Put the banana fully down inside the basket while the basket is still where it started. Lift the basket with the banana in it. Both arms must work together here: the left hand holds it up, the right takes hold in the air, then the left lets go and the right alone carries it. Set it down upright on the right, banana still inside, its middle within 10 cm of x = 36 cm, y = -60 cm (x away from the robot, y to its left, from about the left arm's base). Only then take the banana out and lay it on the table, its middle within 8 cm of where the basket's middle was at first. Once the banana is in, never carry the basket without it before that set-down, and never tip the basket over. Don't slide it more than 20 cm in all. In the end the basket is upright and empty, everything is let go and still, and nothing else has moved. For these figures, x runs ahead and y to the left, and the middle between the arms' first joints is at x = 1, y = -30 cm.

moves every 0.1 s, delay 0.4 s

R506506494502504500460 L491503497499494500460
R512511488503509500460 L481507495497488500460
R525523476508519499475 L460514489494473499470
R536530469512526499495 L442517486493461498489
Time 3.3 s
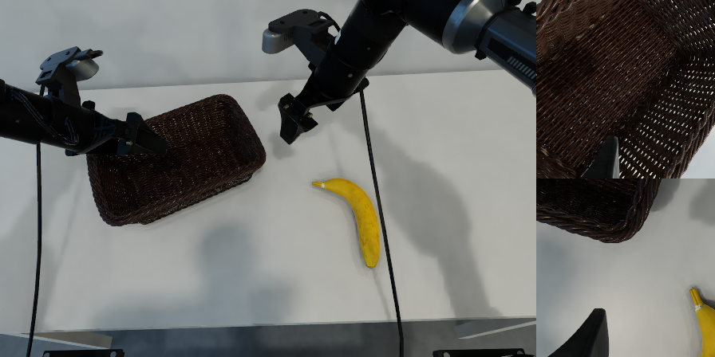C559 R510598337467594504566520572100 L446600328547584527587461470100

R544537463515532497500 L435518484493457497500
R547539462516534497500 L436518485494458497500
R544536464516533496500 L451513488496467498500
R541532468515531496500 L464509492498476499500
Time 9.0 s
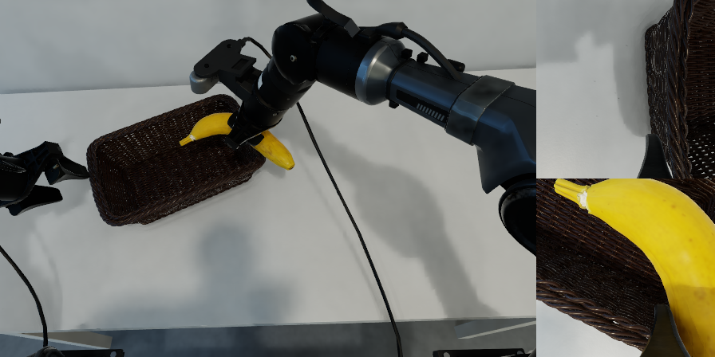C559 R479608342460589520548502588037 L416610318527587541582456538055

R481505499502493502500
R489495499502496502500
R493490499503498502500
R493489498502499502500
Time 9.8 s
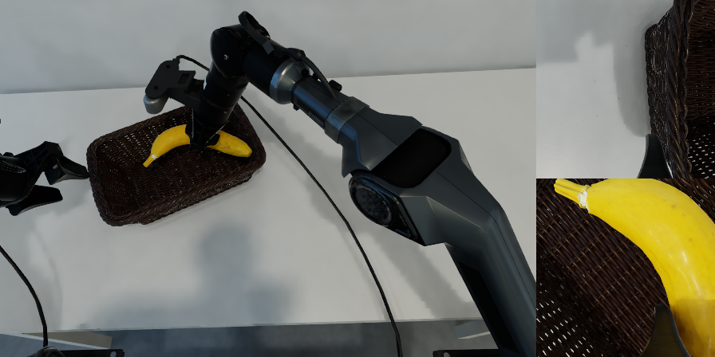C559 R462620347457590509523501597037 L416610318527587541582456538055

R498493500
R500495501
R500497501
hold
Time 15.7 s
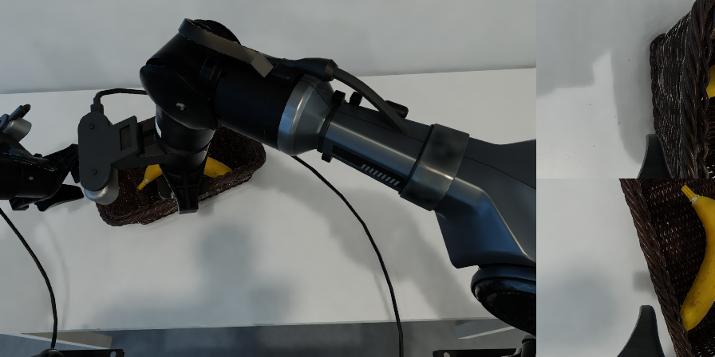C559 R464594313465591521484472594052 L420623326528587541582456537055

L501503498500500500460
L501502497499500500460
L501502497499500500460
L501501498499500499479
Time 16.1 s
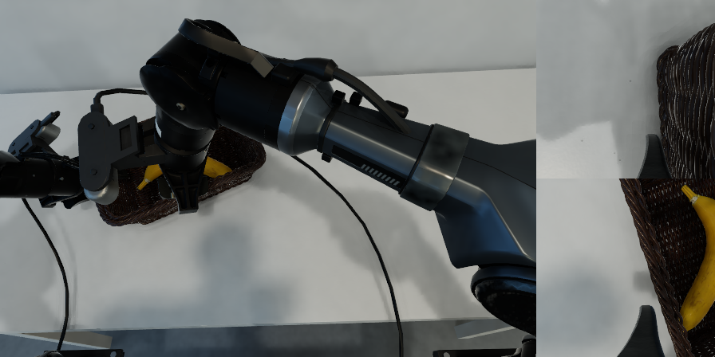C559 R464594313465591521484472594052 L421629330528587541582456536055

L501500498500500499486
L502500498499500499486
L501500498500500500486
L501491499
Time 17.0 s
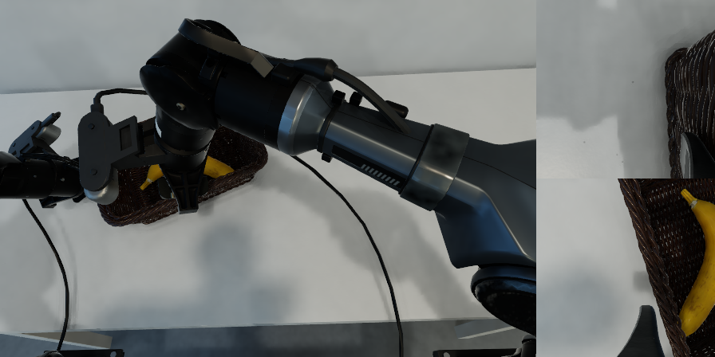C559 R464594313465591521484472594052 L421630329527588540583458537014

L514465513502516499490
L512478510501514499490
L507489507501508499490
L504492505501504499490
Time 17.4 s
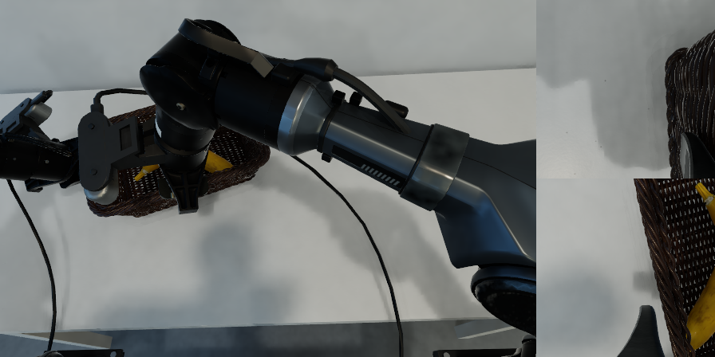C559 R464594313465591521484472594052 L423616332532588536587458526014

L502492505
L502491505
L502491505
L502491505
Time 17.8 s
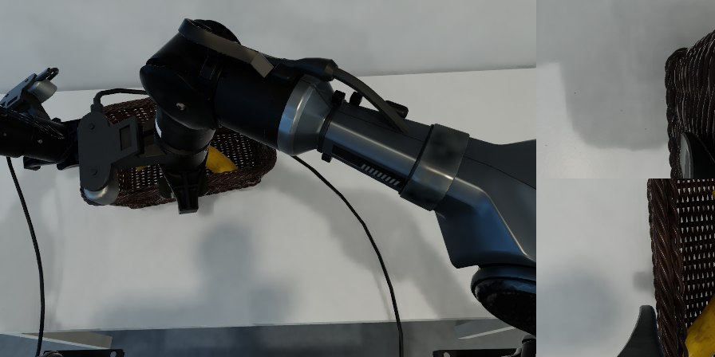C559 R464594313465591521484472594052 L426613333536588531589458516014

L502492504
L501495503
L501497501
L501498501
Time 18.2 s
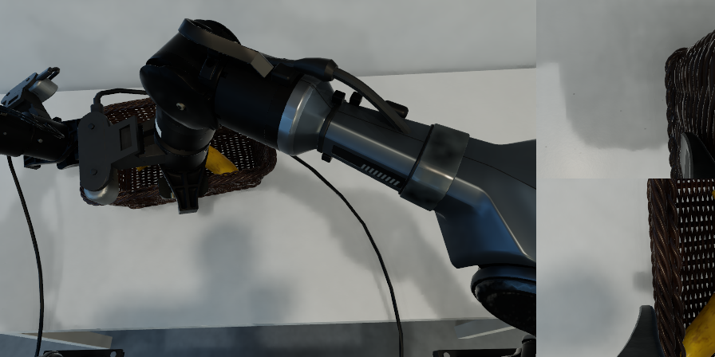C559 R464594313465591521484472594052 L426613334536588531589457515014

L501498501
hold
hold
hold
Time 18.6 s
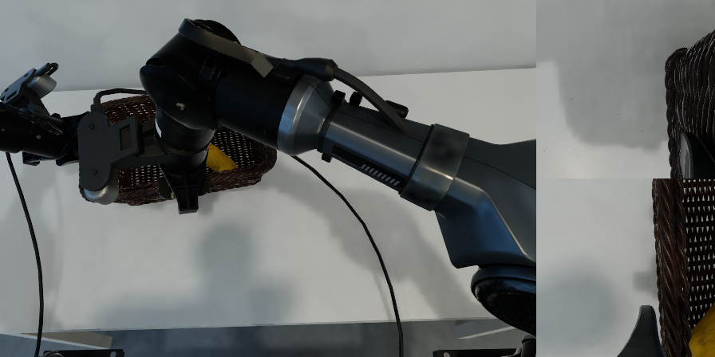C559 R464594313465591521484472594052 L426612334537587532589457515014

hold
hold
R498512502
R496523504
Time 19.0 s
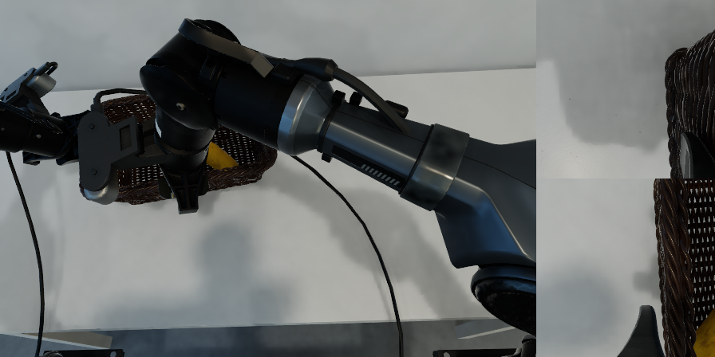C559 R464594313465591521484472594052 L426612334537587532589457515014

R490539508500500501500
R485551512
R485547511
R488538509
R493521505
R497511503
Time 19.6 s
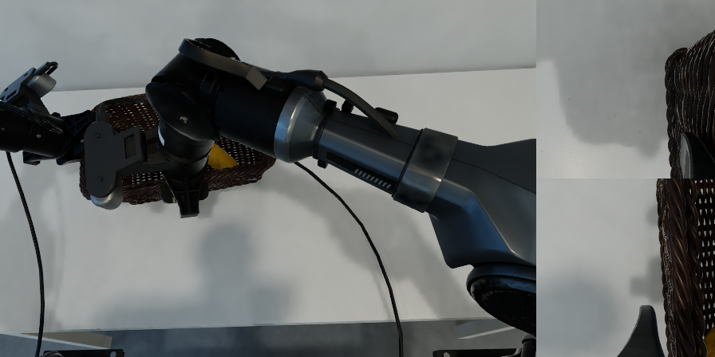C559 R462602314464591522484471594052 L426611334537587532589457515014

R499507501499501500460
R500506501499501500460
R500506501499501500463
R499506501499501500482
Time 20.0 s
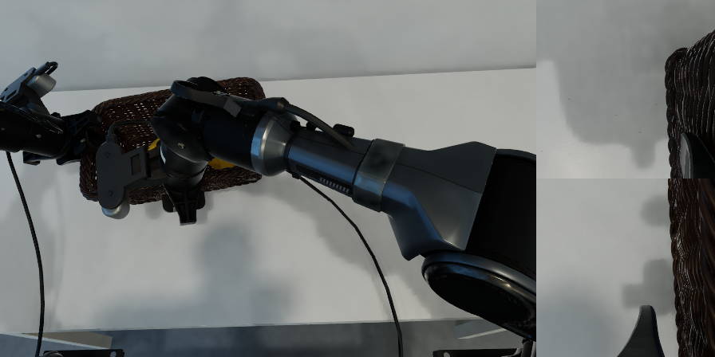C559 R459611316464591522483471594052 L426611334537587532589457515014

R499505501499501500487 L501501498
R499505501499501500487 L501501498
R499505501499501500487 L501501498
R500504501 L501501498
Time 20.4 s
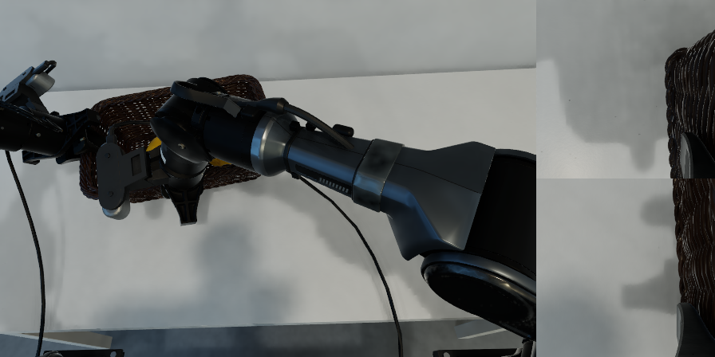C559 R459611316465591522483471594014 L426611335537587533589456516014

R500503501 L501501498
R500503501 L501501498
R500503500 L501501498
R501502500 L502501498
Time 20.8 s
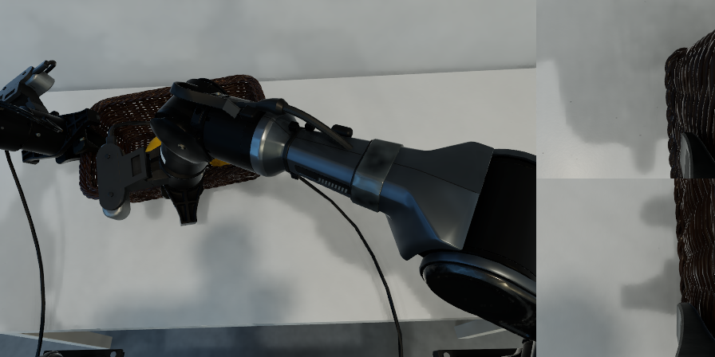C559 R459611316465591522483471594014 L425611335536587533589457516014

R501502500 L502501498
L502500498
L502500498
L502500498
L502500498
L502500498
L502500499
hold
L501500499500501500540
L501500499500501500540
L500501500500500500532
R496486499504495502490 L492504505501498503512
R493478499506494504490 L490505505501497504500
R494479499505495504490 L490505505501497503500
R494484500504496503490 L492505504501498503500
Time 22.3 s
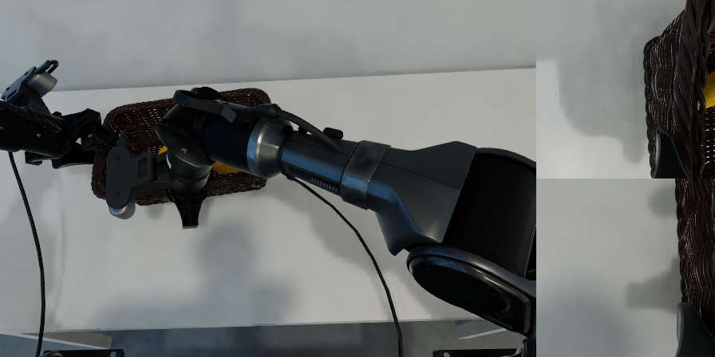C559 R461618317469593518489477597014 L429610333541586531587454514053

R495490500503498502490 L495504502
R497496500 L493495497
L491486493
L485467481501498500500
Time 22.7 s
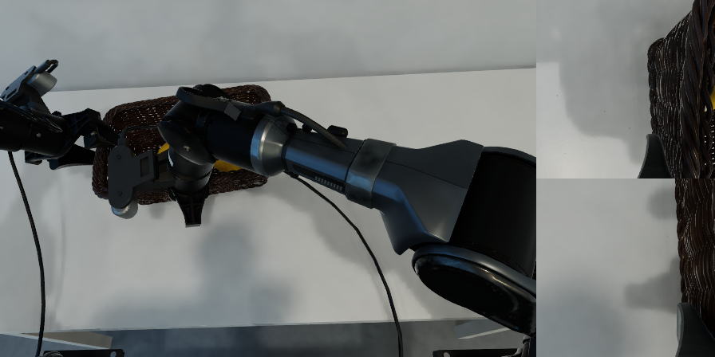C559 R460614317466592520485474595014 L427610334539586532588455514055

L481449471503497500500
R512501501500502500490 L482452458509493502500
R524501501500504500490 L484465450512489504500
R546502502500508499490 L489484456511490504500
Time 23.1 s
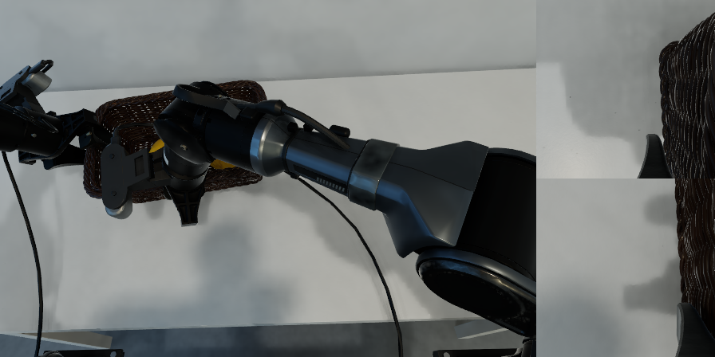C559 R459613316465591521485473595014 L424608333537587533589457516055

R564503504499512499490 L492495467509492503500
R576504507499515499490 L496499483506496501500
R579504508500516499490 L499498494504498500500
R579505506500516499490 L500496500
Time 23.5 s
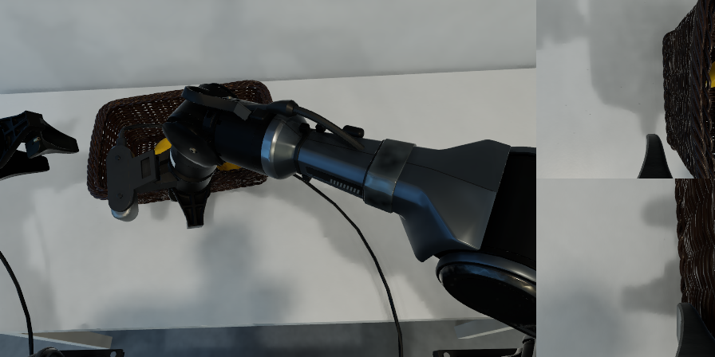C559 R465612315465591522486472595014 L418595318529584546588458521055

R579505505500515499490 L500496501
R579507504499515500490 L501496501
R580508504499515500490 L501496501
R579510503499514499490 L501497501
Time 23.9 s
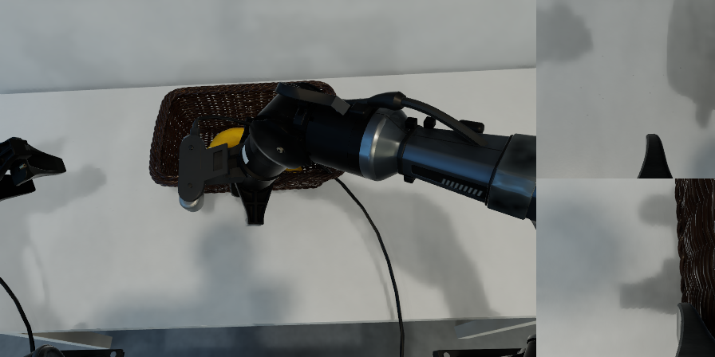C559 R490611317469591528502472596014 L417596314526583549588459522055

R577511501498514500490 L500498501
R576514500498514500490
R576517500498514500490
R572525500498513500490
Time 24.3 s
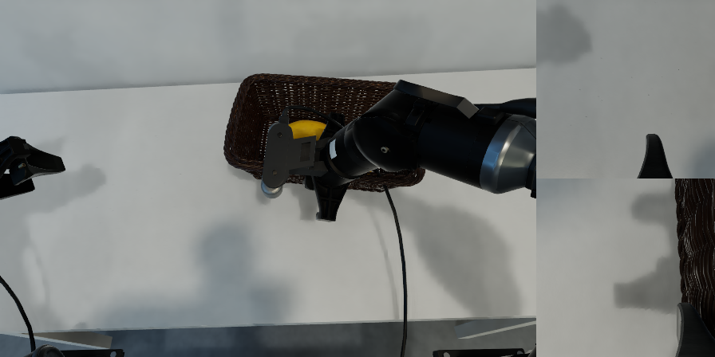C559 R517612320475591534519470594014 L417595314527582551588458522055

R570532500498513500490
R553539499498509501490
R538544499499507501490
R520539499499504501490
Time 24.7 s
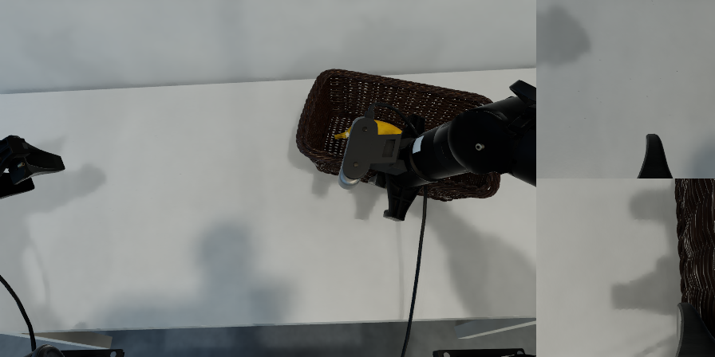C559 R543615321481591537534470589014 L417595314527582551588458522055

R509533498498503501490
R504521498497502501490
R502513497497502501490
R502510496497502501540
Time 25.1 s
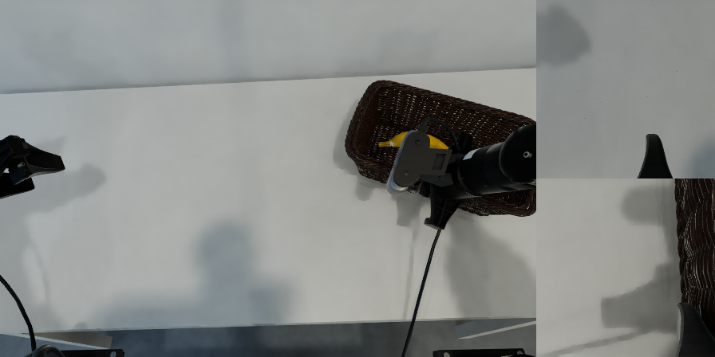C559 R557626322484590540541470586014 L417595314527582551588458522055

R501509495497502501540
R501509494496502501533
R500510491494502502512
R499510491494502502500
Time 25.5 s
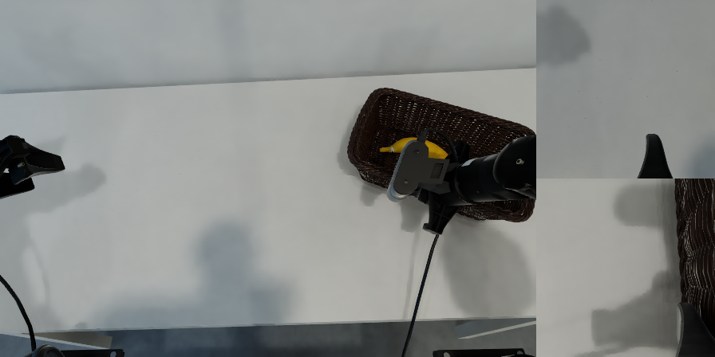C559 R558629323484590541541468586023 L417595314527582551588458522055

R499509491495501502500
R498508492496501502500
R499505494
R499503497
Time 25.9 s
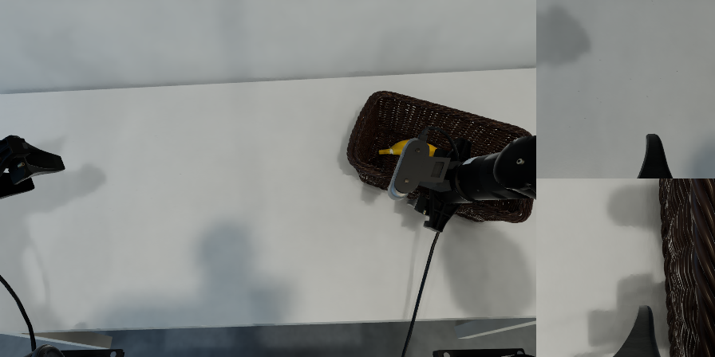C559 R558629323485590542541467585055 L417595314527582551588458522055

hold
hold
hold
hold
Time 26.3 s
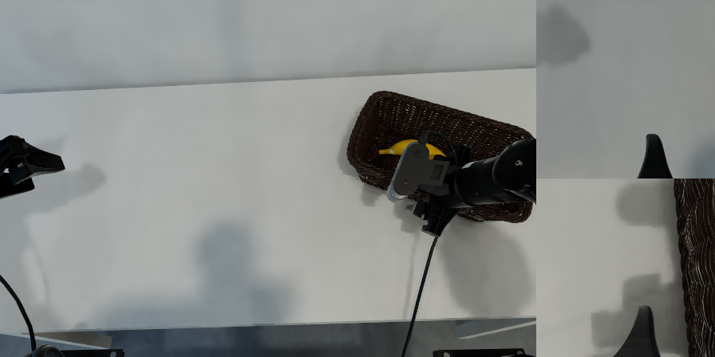C559 R558631322484591539543471585055 L417595314527582551588458522055

R502491496
R503482492
R509460488498504500505
R515442487497508501505
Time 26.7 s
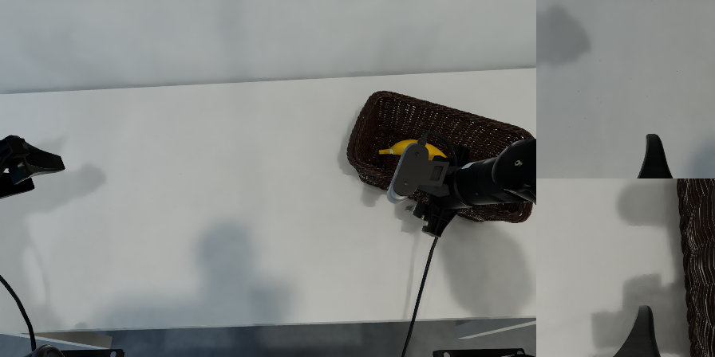C559 R558631322484591539543471586055 L417595314527582551588458522055

R528443506494523505500
R537453523491536508500
R540479537492543511500
R540501541493542511500
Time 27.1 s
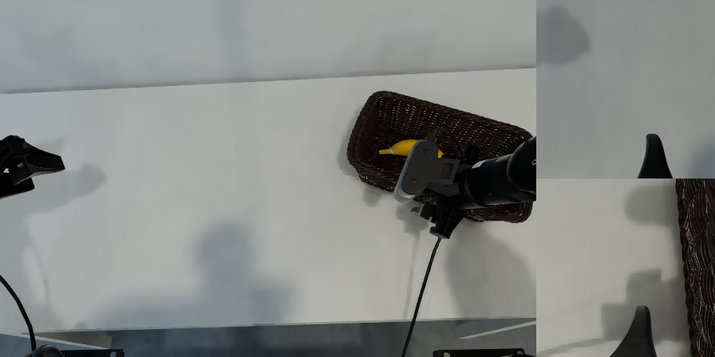C559 R560622318483591537546474585059 L417595314527582551588458522055

R532512533496532508500
R524512526499523505500
R514504518502513502500
R507498513503506500500
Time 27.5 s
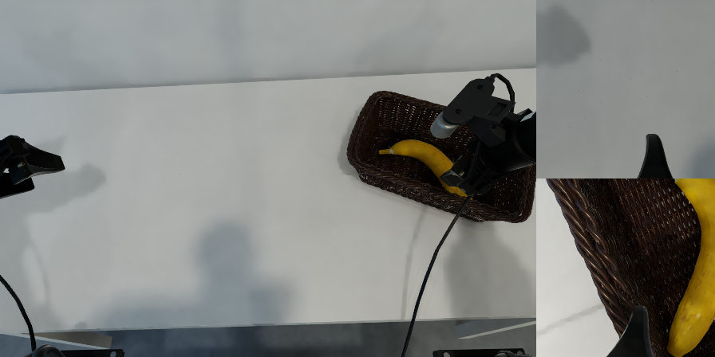C559 R571613327488594532579490560059 L417595314527582551588458522055

R503494510504503500500
R503494509504502500500
R502494508503501499500
R503494507503501499500
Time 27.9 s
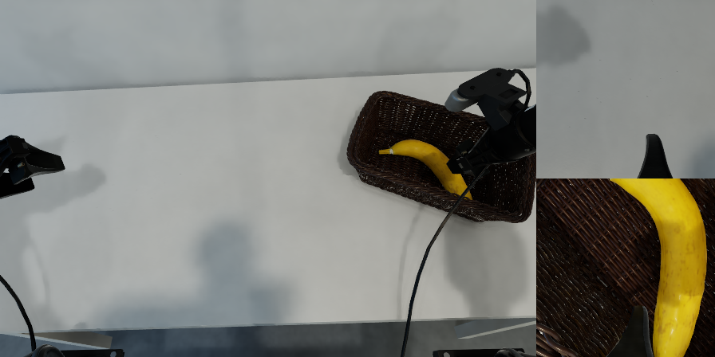C559 R576618331489595530589495545059 L417595314527582551588458522055

R502495506
R501497504
R501498502
hold
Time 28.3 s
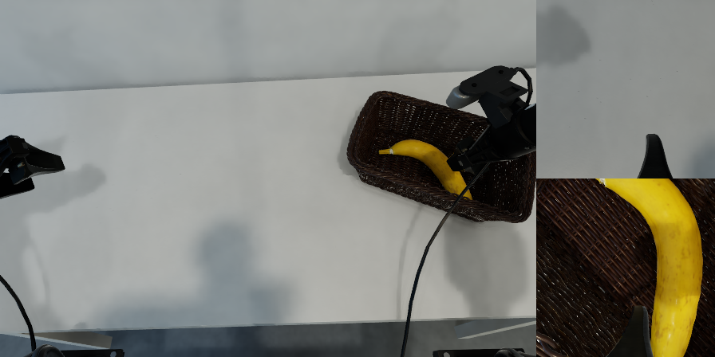C559 R577617333490594532590495544059 L417595314527582551588458522055

hold
hold
R499508503
R498516506499500501500
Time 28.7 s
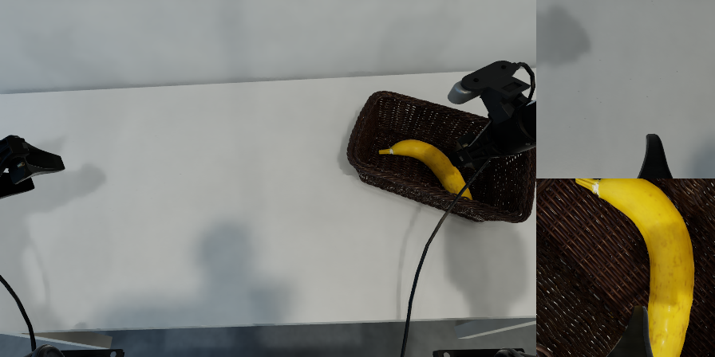C559 R577616334490594534590494543059 L417595314527582551588458522055

R496531511
R494543514498501502500
R491547514
R491546512
R493534508
R495525505
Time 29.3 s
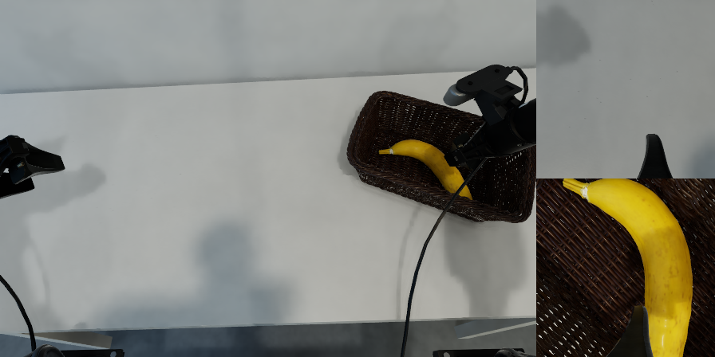C559 R577623338490594533591494542059 L417595314527582551588458522055

R496514501
R496508498
R496504496499499501494
R496504496499499501494
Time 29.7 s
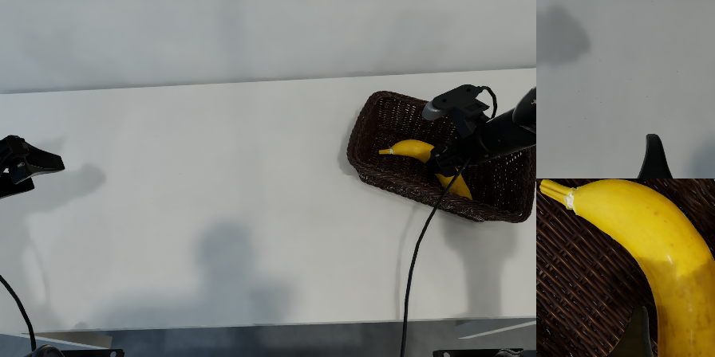C559 R576635342490594533591495541059 L417595314527582551588458522055

R496504495498499501488
R497504495498499501488
R497503496499499501488
R498502496499499500488
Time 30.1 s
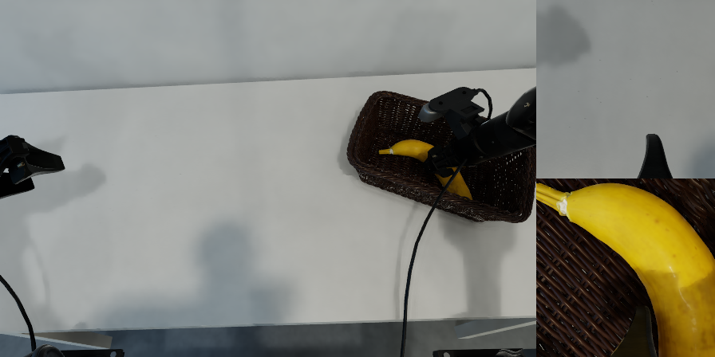C559 R576636343490594533591495541054 L417595314527582551588458522055

R499501498499500500488
R499501498499500500488
R499501498499500500488
R499501498499500500489
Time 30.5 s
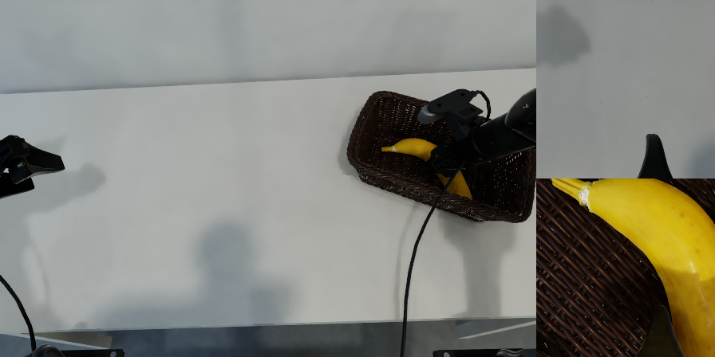C559 R575637342489594533591496542039 L417595314527582551588458522055

R499501498499500500494
R499501498499500500494
R500490496499499500494
R501479494499498501504
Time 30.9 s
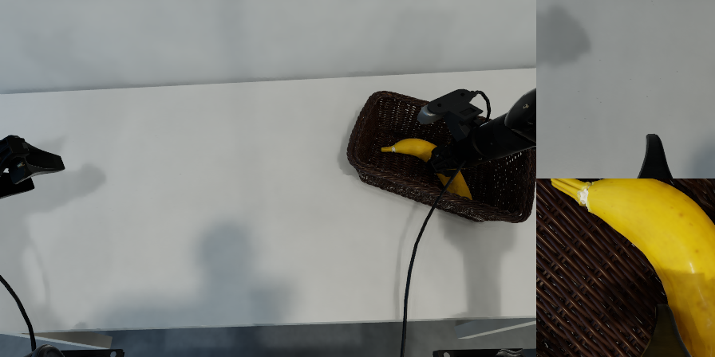C559 R575637342489594533591496542036 L417595314527582551588458522055

R495457494498495501500
R489438497498492501500
R472434506499490501500
R456438511500488501500
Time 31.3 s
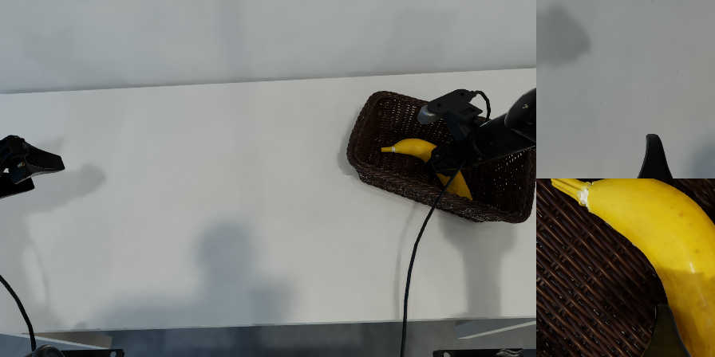C559 R574636340489594531590497543036 L417595314527582551588458522055

R440454514501488501500
R432465514501489501500
R427477514502491501500
R426486514502492501500
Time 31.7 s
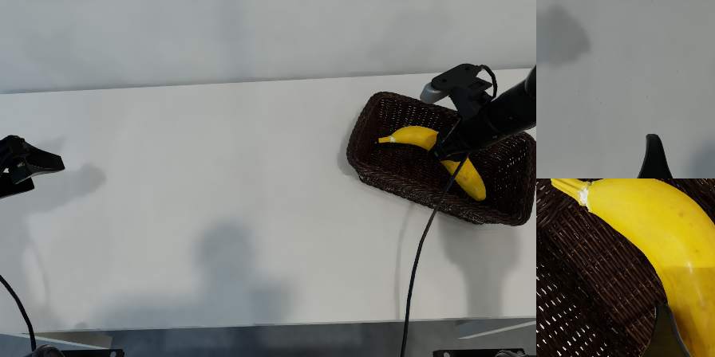C559 R566618340483595525585501553036 L417595314527582551588458522055

R425494512502493501500
R425498511502494501500
R425501510503495501500
R424503509504495501500
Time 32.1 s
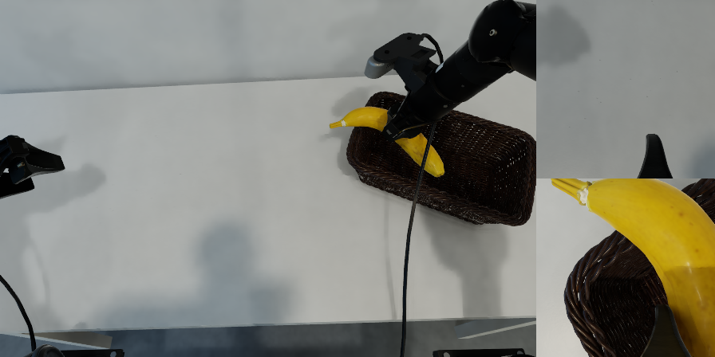C559 R541611343479595522577502564036 L417595314527582551588458522055

R424506508504496501500
R423507509505496501500
R424510508506497501500
R424511507506497502500
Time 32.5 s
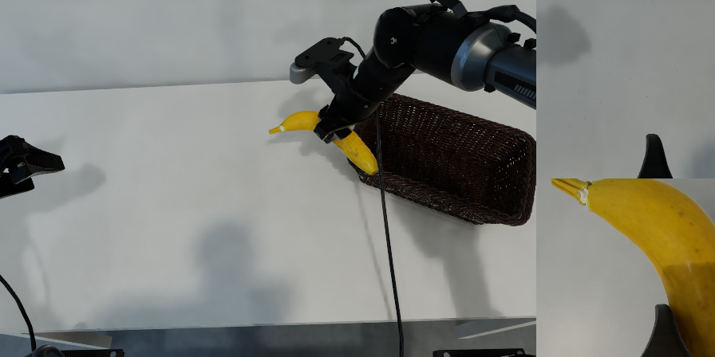C559 R515614343478596519572503570036 L417595314527582551588458522055

R425515505505498502500
R426517505505498502500
R430522504505499502500
R433526503505499501500
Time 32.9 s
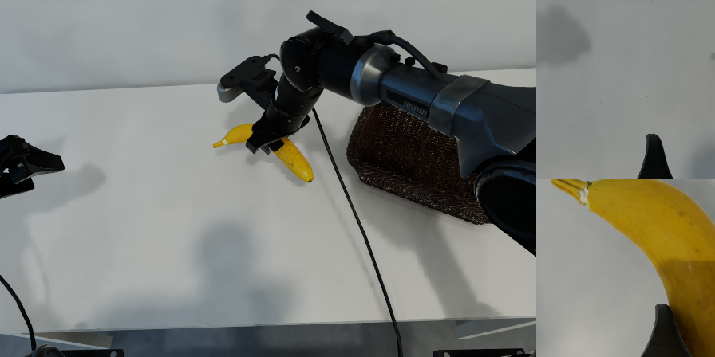C559 R489620342478596520567500574036 L417595314527582551588458522055

R446526505504500501500
R458525507504501501500
R475517509503501501500
R485510511503501502500
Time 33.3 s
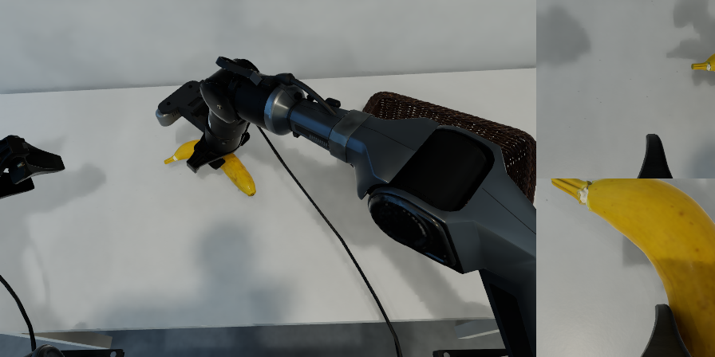C559 R465631341477595522565498576036 L417595314527582551588458522055

R494501511503501502500
R498500508
R501500507501501501525
R501500507501501501525
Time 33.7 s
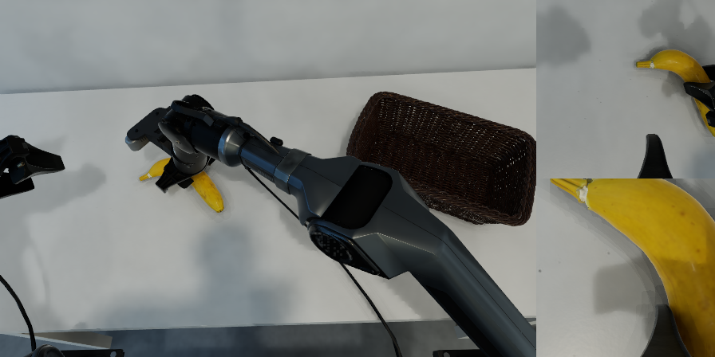C559 R453640341477594524565497576037 L417595314527582551588458522055

R501499508502501501514
R500495508
R499494507
R499494506
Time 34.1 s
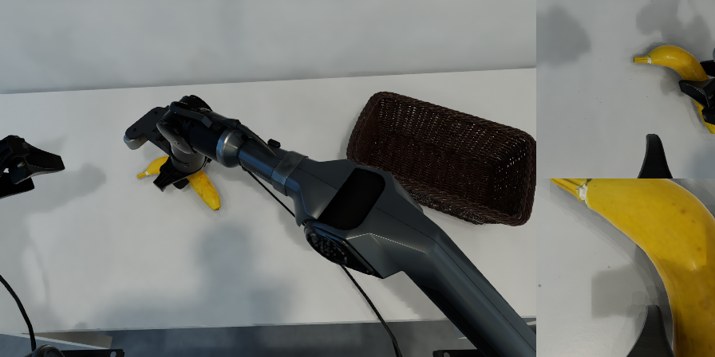C559 R453641341478595523565497576059 L417595314527582551588458522055

R499494505
R499495504
R499496502
R499497501
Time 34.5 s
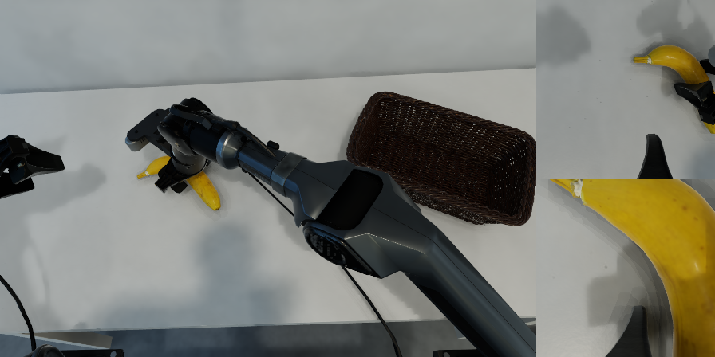C559 R453641342478594524565496576060 L417595314527582551588458522055

R500498500
hold
hold
hold
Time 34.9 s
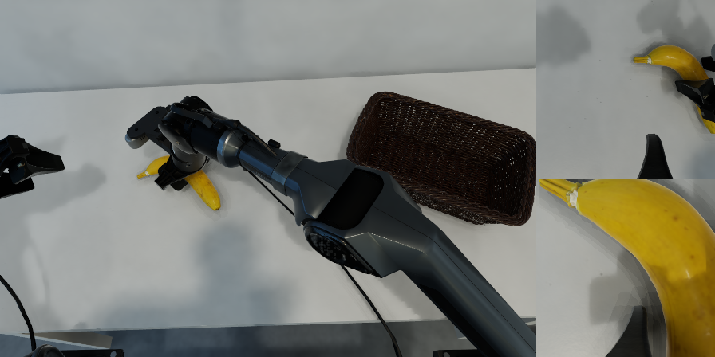C559 R453641342477594525566496575060 L417595314527582551588458522055

R501502499
R501502499
R501502499
R501502499
